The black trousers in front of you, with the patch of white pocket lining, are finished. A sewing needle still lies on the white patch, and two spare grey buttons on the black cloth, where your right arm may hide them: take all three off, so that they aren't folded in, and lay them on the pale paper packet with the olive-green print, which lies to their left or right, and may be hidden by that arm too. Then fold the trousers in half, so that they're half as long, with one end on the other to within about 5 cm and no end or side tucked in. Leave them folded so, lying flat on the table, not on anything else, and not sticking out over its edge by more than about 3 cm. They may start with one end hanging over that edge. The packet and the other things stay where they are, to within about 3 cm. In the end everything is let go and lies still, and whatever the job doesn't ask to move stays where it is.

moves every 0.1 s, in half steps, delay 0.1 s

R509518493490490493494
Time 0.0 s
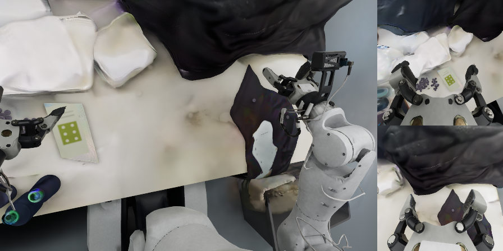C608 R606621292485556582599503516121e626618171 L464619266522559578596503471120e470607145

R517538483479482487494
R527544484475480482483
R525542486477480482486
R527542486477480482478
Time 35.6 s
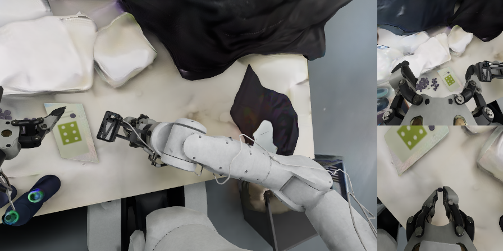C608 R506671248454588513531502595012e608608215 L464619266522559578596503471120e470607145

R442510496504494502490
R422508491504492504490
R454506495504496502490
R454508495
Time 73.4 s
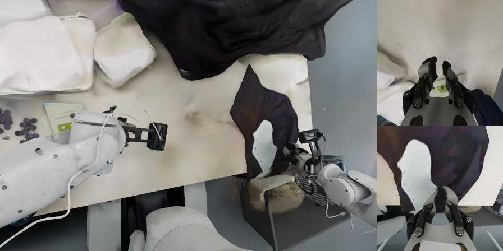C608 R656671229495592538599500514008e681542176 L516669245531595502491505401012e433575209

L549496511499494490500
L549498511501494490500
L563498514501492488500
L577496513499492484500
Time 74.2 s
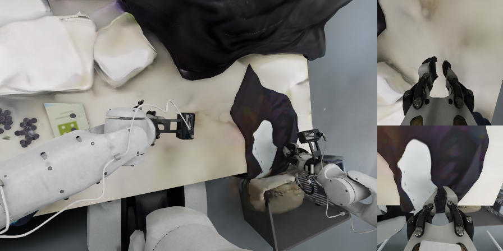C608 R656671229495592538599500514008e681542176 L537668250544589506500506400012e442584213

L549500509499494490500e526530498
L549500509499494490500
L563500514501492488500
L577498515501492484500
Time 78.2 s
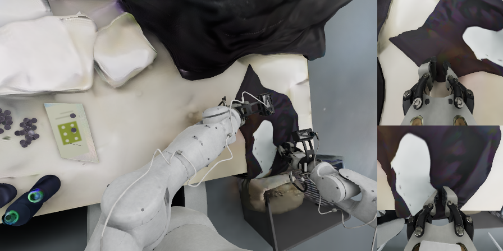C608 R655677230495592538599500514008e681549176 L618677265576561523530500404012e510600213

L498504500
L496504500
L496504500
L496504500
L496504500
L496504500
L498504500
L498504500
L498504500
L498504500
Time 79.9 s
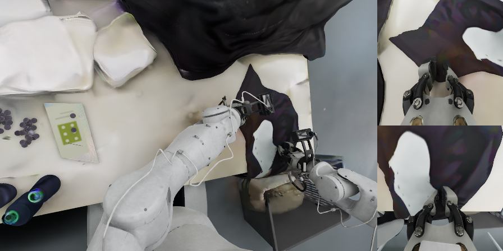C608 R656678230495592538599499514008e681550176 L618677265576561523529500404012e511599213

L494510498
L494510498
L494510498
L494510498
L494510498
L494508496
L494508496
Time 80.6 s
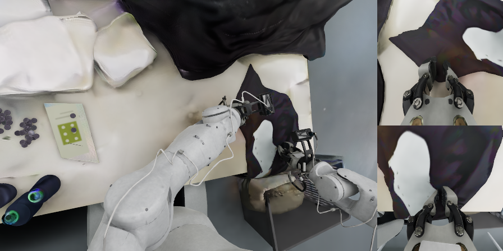C608 R656679230495592538599499514007e681550176 L618677265576561523529500404012e512599213

L494510496
L494510498
L494510498
L494510498
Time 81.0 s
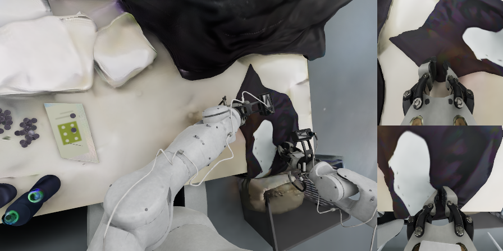C608 R656679230495592538599499514007e681550176 L618677265576561523529500404012e511599213

L494510498
L494510496
R498502500 L488510493
L483512489
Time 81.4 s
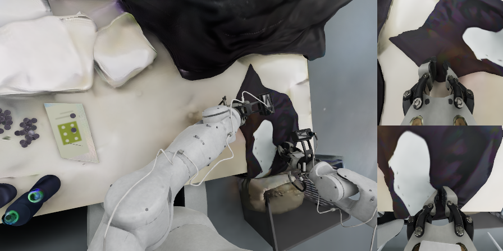C608 R656679230495592538599499514007e681550176 L618677265576560523529500404012e510600213

R500502502500494502500 L473514478498502504500
R502502506498492502500 L468516470
R501502510498490500500 L461516459498504504500
R501502514500490500500 L457516451498506504500
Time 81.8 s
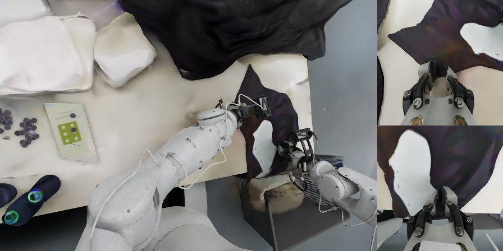C608 R656679230493593536598500520007e681550176 L613677261576561522528501404013e503603212

R499502518502490500500 L457516447498504504500
R497502520502490500500 L458514445498504504500
R500500500500500500500 L500500500500500500500
R500500500500500500500 L500500500
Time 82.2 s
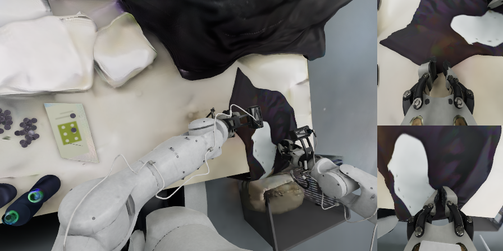C608 R656678231491593536597500524007e681550176 L608677255577561521525501403013e494606210

R501506492 L492500497
R500502494 L493500491
R500502494 L502498496
R500502494
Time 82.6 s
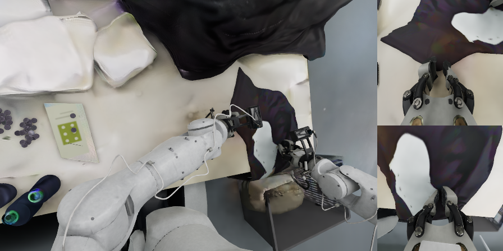C608 R656678231491593537597500525007e681550176 L607678255576561521526501404013e494606210

R500502494
R500502494 L511484509
R500502494 L523470520
R500502494 L532470530
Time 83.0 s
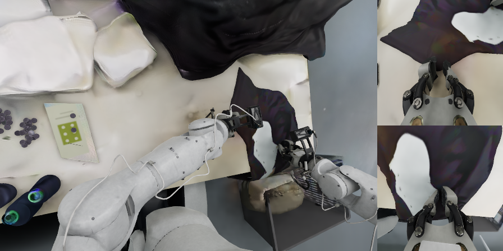C608 R656678231491593537597500525007e681550176 L609676256575562521526501403013e496605210

R500502494 L530482534500498498500
R500502496 L518492525
R500502496 L517496521
R500502496 L517500519
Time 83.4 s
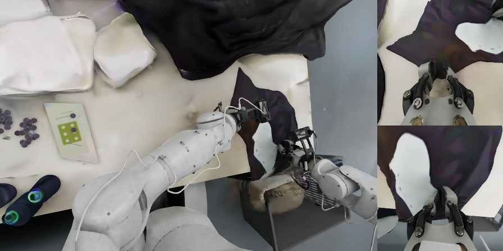C608 R656678231491593537597500525007e681550176 L613675260575562521527501404013e501603212

R500502496 L515500519500498498500
R500502496 L511500515
R500502496 L509500513
R500502496 L507502511
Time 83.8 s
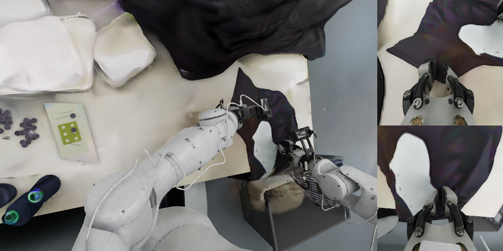C608 R656678231491593537597500525007e681550176 L615676262575562522527500404013e505602213

R500502496 L505504508
R500502496 L505506508500498498500
R500502496 L502508506
L498508504
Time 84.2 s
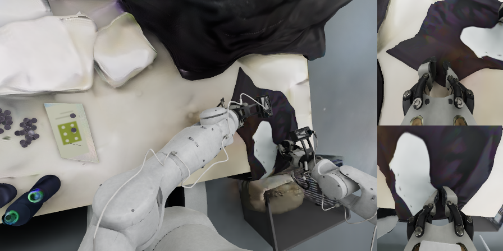C608 R656679231491593537597500525007e681550176 L616677263576560522528500404013e507601213

L496506502
L496506502
L496506502
L494506502
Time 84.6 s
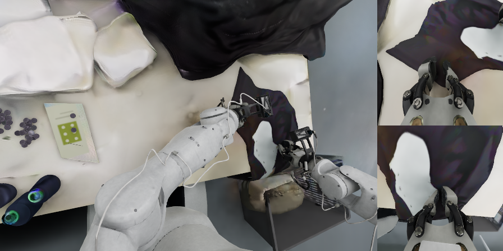C608 R656679231491593537597500525007e681550176 L617677264577560522528500404013e508601213

L494506500
L494506500
L494506500
L494506502
L496506500
L496506500
L494508502
L494514502
L494516500
L492516499
L488516493
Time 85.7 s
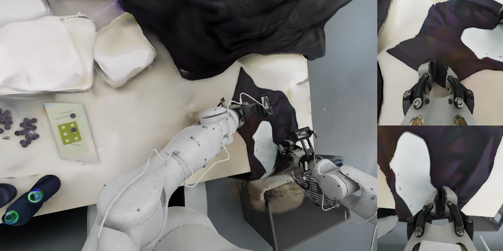C608 R656679231491593537597499525007e681550176 L617677264577559523528500404013e508601213

L483518489498500506500
L477518478497502508500
L472520472497504508500
L470522466497504508500
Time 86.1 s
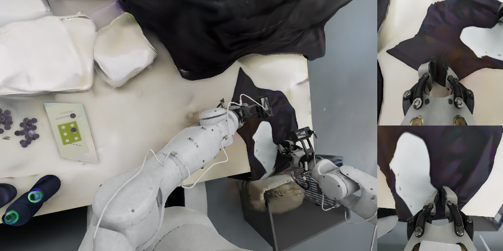C608 R656679231491593537597499525007e681550176 L615677262577561522527500404013e506602213

L470524464495504508500
L470526462495504508500
L469526460495504508500
L469526458497504510500
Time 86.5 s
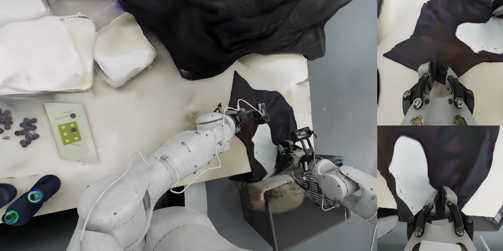C608 R656679231491593537597500525007e681550176 L612677257576562520525500403013e500604211

L471528458497504510500
L476528466495504508500
L478528468495502508500
L476528468495502508500
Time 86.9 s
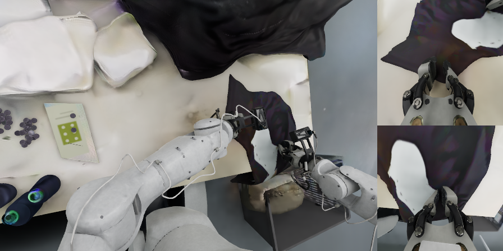C608 R656679231491593537597500525007e681550176 L610677253575563519524501403013e497605210

L478528468495504508500
L478530472495504508500
L480530473495504508500
L478530470495502510500
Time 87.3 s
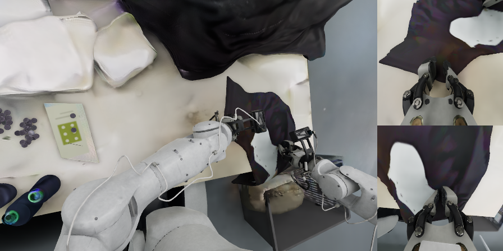C608 R656679231491593537597500525007e681550176 L610677251575563518523500403013e495606209

L478530468497502510500
L480530473497502508500
L482530477495502508500
L481530479495502508500
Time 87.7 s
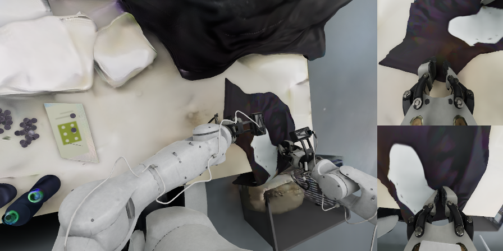C608 R656679231491593537597500525007e681550176 L609677250575564518523501403014e494606209

L481530479495502508500
L483530479495502508500
L483530481495502508500
L483530481495502508500
L483530481495502508500
L483530481495502508500
L483530481496502506500
L483530481496502506500
L483528481495502508500
L483526481495502508500
L483526481495502508500
